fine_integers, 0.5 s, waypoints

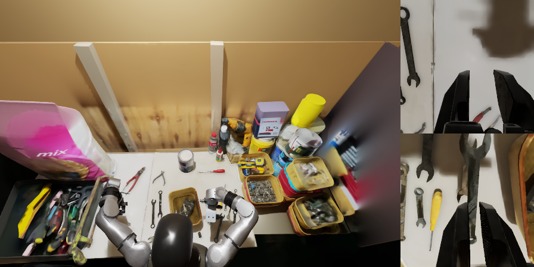R 240 -129 107, -2 -2 -100, 4 100 -2, 9. L 206 336 132, -18 -4 -98, -18 98 -1, 21. Camera -50 -61 1051, 66 0 -75, 3 -100 2
23997,-12864,10697,-611,-31222,263,853,20606,33588,13189,2640,-29495,346,2145

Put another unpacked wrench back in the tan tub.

25421,-1953,10227,-1241,-31185,85,0,20605,33590,13194,2638,-29500,347,2066
